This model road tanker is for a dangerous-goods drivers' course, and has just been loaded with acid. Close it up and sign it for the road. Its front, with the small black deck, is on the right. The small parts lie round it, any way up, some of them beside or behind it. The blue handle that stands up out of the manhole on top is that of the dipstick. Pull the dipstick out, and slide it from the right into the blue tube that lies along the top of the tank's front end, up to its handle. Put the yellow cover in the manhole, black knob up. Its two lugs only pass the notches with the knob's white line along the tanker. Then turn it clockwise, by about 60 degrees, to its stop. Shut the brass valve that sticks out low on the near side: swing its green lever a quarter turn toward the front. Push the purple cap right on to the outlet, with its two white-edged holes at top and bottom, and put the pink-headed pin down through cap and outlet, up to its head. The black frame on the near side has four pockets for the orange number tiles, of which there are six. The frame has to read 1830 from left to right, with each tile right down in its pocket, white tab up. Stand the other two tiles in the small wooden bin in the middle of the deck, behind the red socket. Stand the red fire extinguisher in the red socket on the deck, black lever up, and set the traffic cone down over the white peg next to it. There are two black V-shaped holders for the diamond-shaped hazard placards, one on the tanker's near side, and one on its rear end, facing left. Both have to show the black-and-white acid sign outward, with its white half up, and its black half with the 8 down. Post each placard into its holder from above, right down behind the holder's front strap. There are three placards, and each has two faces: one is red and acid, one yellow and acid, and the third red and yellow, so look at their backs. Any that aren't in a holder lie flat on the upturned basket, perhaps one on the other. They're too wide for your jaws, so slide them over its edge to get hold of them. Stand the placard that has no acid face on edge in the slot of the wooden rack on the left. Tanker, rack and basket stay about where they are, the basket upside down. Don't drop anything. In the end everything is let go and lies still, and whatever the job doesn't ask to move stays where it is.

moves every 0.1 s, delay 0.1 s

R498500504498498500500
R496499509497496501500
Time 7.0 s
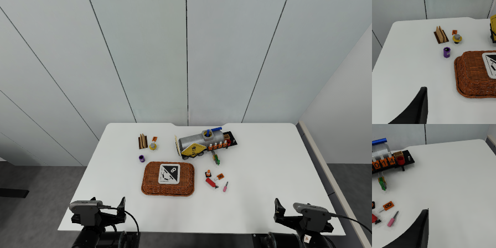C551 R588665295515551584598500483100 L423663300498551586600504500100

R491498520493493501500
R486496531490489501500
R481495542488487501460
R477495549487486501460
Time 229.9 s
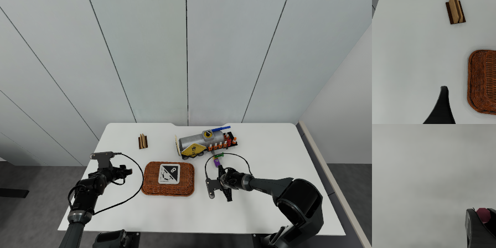C551 R538721332496597523480477595012 L417677335494579561599500510060

R477473538504538537490
R480471543506539536490
R487469550508540534490
R493468554509542533490
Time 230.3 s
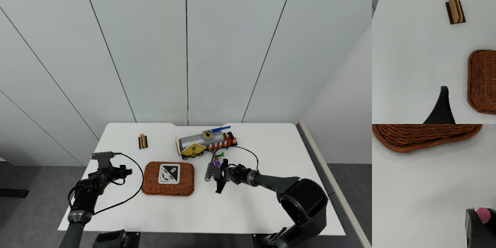C551 R529716343469589534537478590012 L417677335494579561599500510060

R503469557510544531490
R511473558509546529490
R520481553508544523490
R526488547506541518490
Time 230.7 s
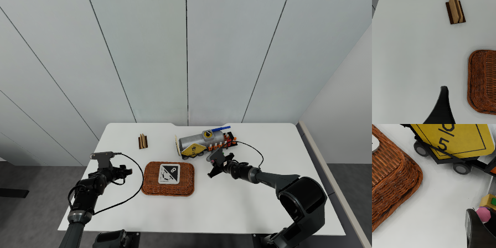C551 R529709357463575555576489565012 L417677335494579561599500510060

R525503532502531510490
R522515521499523505490
R515519510498513501490
R509517504498506499490
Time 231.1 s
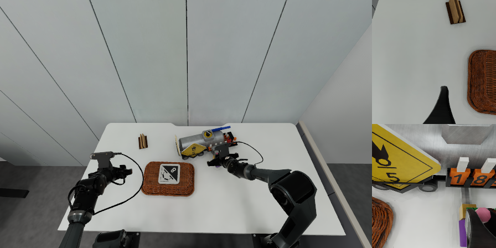C551 R535710369477569569595501531012 L417677335494579561599500510060

R505508503499503499490
R503501504
R503497504
R503496504
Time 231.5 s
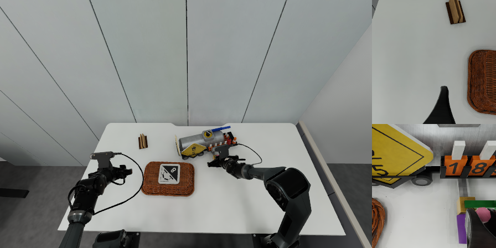C551 R537715369481572567597501526012 L417677335494579561599500510060

R502496504
R502495504
R502496504
R502497503
R501497502
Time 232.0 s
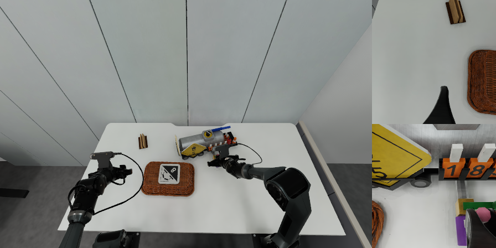C551 R537715369482572567597501525012 L417677335494579561599500510060

R500498501
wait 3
R500499500
R501499500
R501500500
R501501500
R501503499499500499490
R501505498
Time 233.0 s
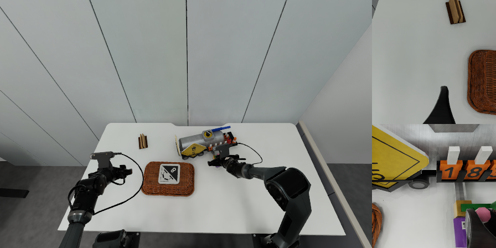C551 R538714370482571568597500525012 L417677335494579561599500510060

R501506498
R501507498498500499490
R500508498
R500509498
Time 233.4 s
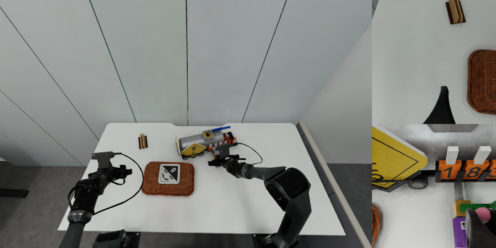C551 R538715370483571568597500525012 L417677335494579561599500510060

R499508499
R499507499
R499505499
R500504499
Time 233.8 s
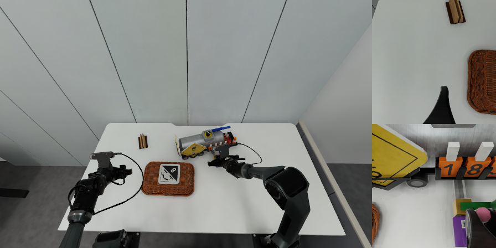C551 R538716370483572567597500525012 L417677335494579561599500510060

R500504499
R500504499
R499504499
R500503499
hold
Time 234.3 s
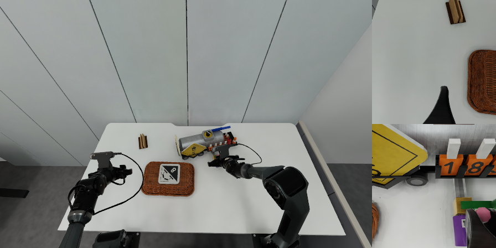C551 R538717370483572567597499525012 L417677335494579561599500510060

hold
hold
hold
R500504499
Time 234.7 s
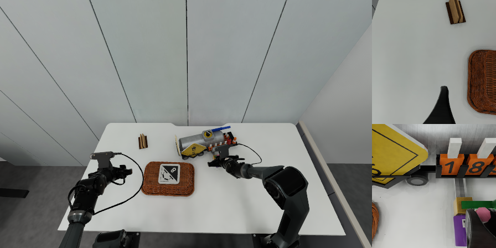C551 R538717370483572567597499525012 L417677335494579561599500510060

R500507499
R500513500501500500490
R500517500
R500517499
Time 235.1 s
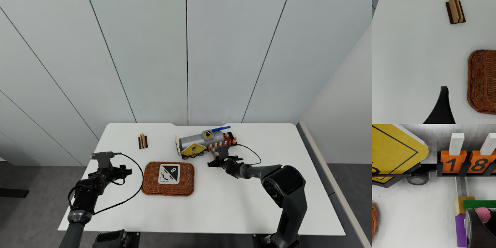C551 R538719370483572567597500525012 L417677335494579561599500510060

R501515500
R501510500
R501508499
R501504500
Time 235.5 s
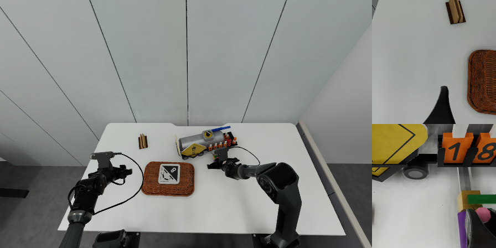C551 R538724370483572567597500525012 L417677335494579561599500510060

hold
hold
hold
hold
R501500500501500500514 L504501503500498496500
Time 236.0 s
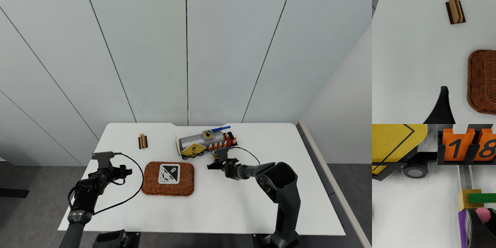C551 R538725370483572567597500525012 L417677335494579561599500510060

R501500499501500500510 L508502505499496492500
R502495494500500500506 L518503511496491482470
R503491488 L528503517494487473470
R505480478 L538504521490482464482
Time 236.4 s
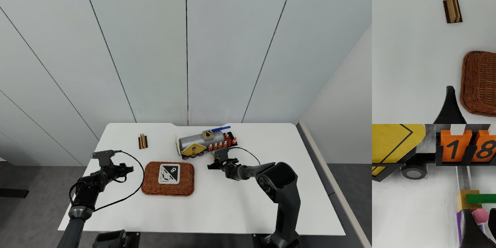C551 R538724370483571568597499525021 L419678337497580560599494514048

R506470470 L544505523487479460500
R512457462498498506539 L548505524484477458500
R517447458496498512539 L550503525482477458500
R529442459495498515525 L551502525480477459500
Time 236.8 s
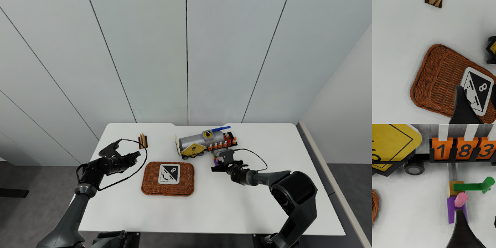C551 R542713361482570569597502524045 L433681346521585548580457541031

R539441461494500515506 L551502525478477460500
R543451463494501509500 L552502525476477461500
R534469470494502503500 L536500516483484473500
R541473468493505499500 L537499516482485473500
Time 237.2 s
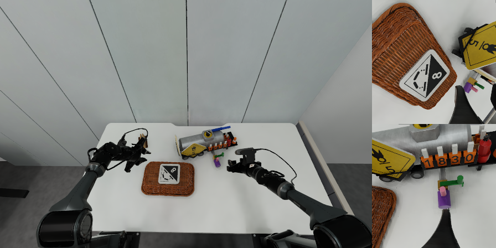C551 R555693351472569567596517522060 L449682354545582537544444570031

R555474464492510493500 L542499519479484471500
R565471460491515490500 L550500524474481466500
R561474463491517488500 L555500526470480464500
R555478467493517488500 L557500527469480464500
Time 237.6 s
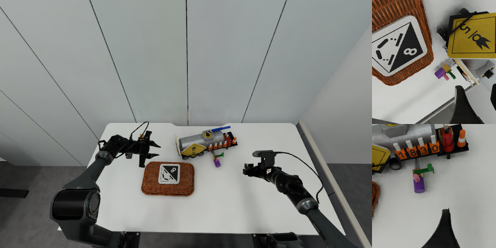C551 R572684340485575565599511509060 L462683362562573529513454588031

R540484475495514491500 L560502528469481466500
R529488482496510493500 L562504528469483467500
R516492489498506496500 L557508523476488475500
R508494494499503498500 L551510518483492482500
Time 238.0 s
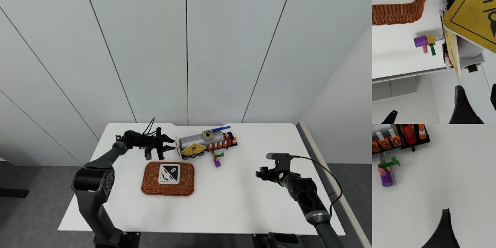C551 R585680333502579562600501495060 L481686371579557522482487597031

R503496497 L537508511491496490500
R501496497 L525505508496497495500
R501496497 L512501505498498497500
R501496497 L505498504499498498500
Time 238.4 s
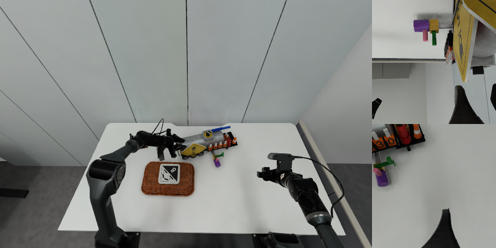C551 R586679332504579561600500493060 L492690375583552520477500597031

R501497498 L502497502
L502496501
L502496501
L502496501
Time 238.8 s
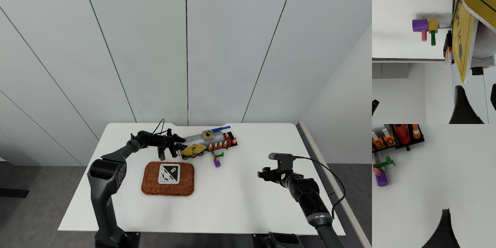C551 R586679332505579561600500493060 L493690375583552520477500597031

L501497501
L501497500
hold
hold
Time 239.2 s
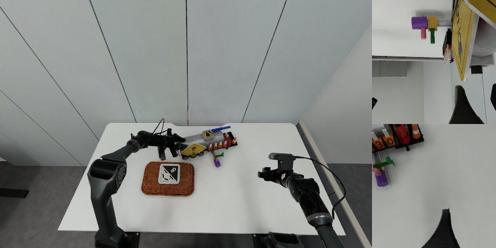C551 R586678332505579561600500492060 L493690375584551521476501597031

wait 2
L505502501
L511506502
L518510505
L523516506
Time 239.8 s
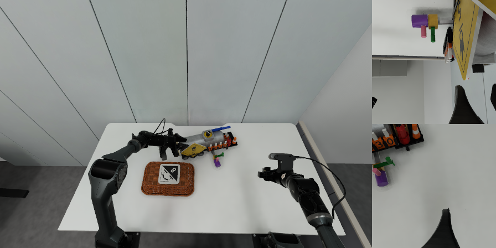C551 R586678332505579561600500492060 L496690376584550521476501597031

L522517507
L520515506
L514512505
L511510505
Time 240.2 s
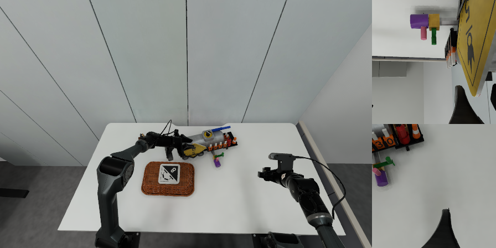C551 R586678332505579561600500492060 L503694377584550520476502597031

L506507503
L502505502
L500504501
L499503501
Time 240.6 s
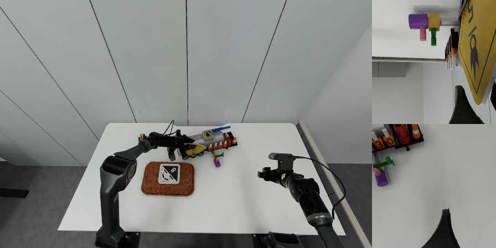C551 R586678332505579561600500492060 L505696378584550521475502597031

L499503501
L499503501
L499503501
L499502501
L500501501500501500470
L500501501500501500470
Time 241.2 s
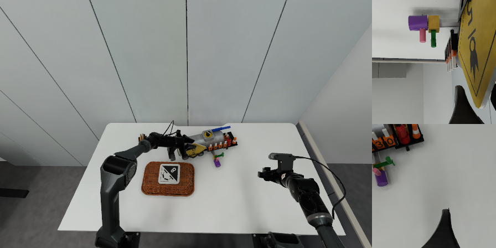C551 R586678332505579561600500492060 L505696378584550521475501597024

L499500500500500500484
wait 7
L500497499
L500494499
L500488499
L499484499
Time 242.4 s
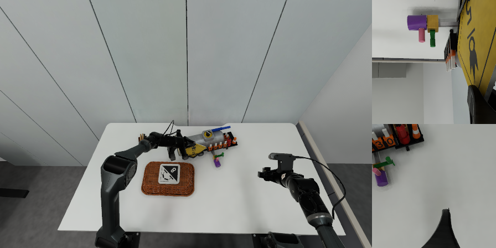C551 R586678332505579561600500492060 L505696378584550521475501597004

L500477500
L501471500
L502470500
L503472500
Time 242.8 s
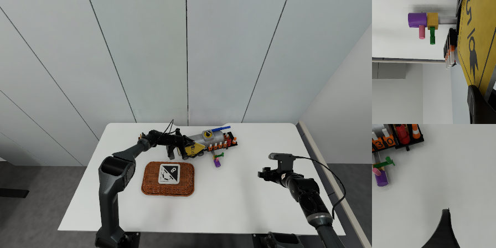C551 R586678332505579561600500492060 L504692378583552521475502597004

L503479500
L503485500
L503488500
L503488501
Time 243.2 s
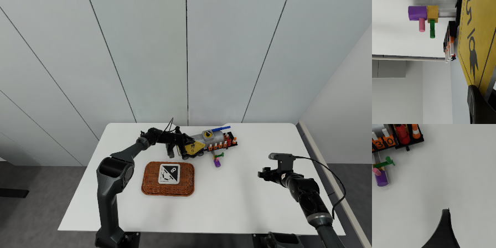C551 R586678332505579561600500492060 L504689378583552521475502597004

L503488501
L503488501
L503490500
L502494500
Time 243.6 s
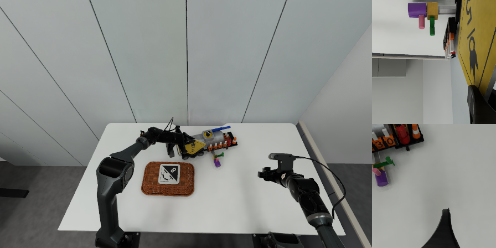C551 R586678332505579561600500492060 L504687378583551521475502597004

L502497500
hold
hold
hold
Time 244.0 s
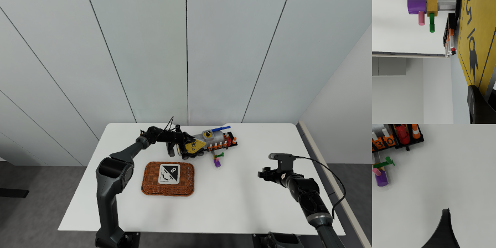C551 R586678332505579561600500492060 L505686378584551521476501597004

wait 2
R495498501499496499500 L501494497
R490496501498492498500 L501487495
R478492501497482495465 L502479487503502502497
R468490500496473493465 L503475481506505504497
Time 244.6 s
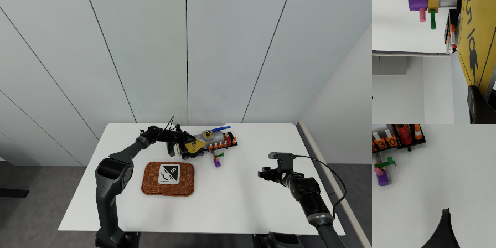C551 R586677332504579562600499495060 L505684378584550521476501597004

R457487500495463491479 L501481474515511510497
R451485499495457490500 L499490469522517515497
R447484497496454490500 L496501467529522520497
R446485495497453490500 L494507469534525523497
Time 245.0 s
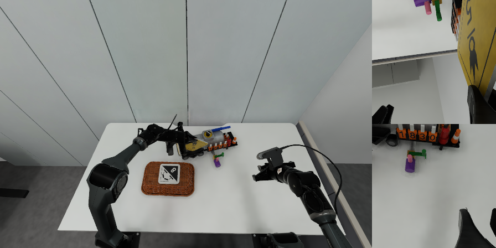C551 R572670333487580558593489536026 L506675369582555519490481598004

R446486493499453490500 L492510472536527524497
R446486492500453491500 L491511475536528523497
R446487491502453492500 L490512477536529523497
R446487490503452493500 L489513478535530523497
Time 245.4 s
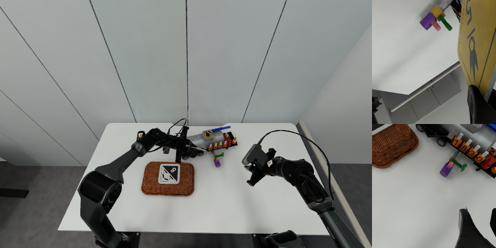C551 R555664332468583546560480577026 L504676359573566517528448580004

R445488489505452494500 L488513479535532523497
R444490488506452495500 L488512480535532522497
R444497489507456496500 L488512481534533522497
R445503490507460497500 L488511483534534522497
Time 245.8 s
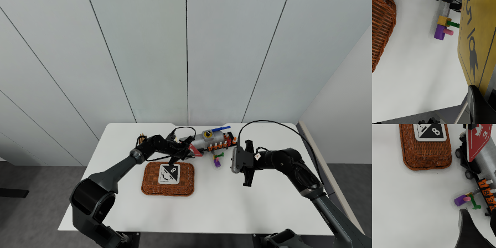C551 R538659330453582531512471595026 L501678350564575519565435540004

R453515495504472498500 L488511484533535522497
R460524500502483500500 L488510485533535521497
R471524504501492501500 L488510485532536521497
R480522504500497500500 L489509486532536521497
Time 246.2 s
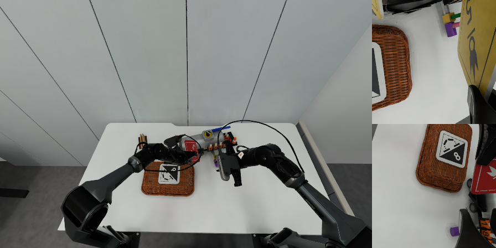C551 R524662329446582520482465592026 L497681344555581522584447488004

R489516501 L489509486532537521497
R494511498 L489508487531537520497
R497509497 L490507487531537520497
R498508497 L490507488530538520497
